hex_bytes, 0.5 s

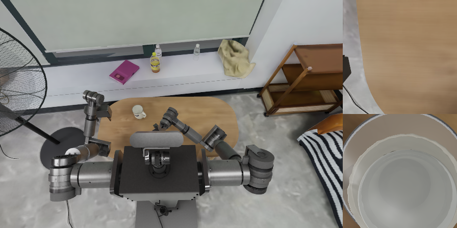R -96 1164 525, -20 95 24, 76 0 65, 67. L -479 1122 607, -1 100 1, 100 1 5, 80. Camera 1227, 0 86 50, 100 0 0

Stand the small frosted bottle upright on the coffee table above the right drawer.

8088128047F980680A445800800800800800800004
